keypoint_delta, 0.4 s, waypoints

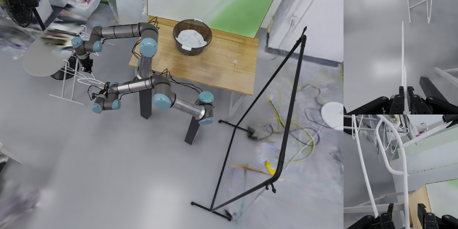R -388 1675 1114, 9 39 92, 27 -90 35, 44. L -518 1574 1170, 8 100 -5, 37 1 93, 9. Camera 1805, 7 89 46, 100 -8 0

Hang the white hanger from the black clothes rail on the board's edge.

R499495487498503498500495501 L500500500497500492503500508
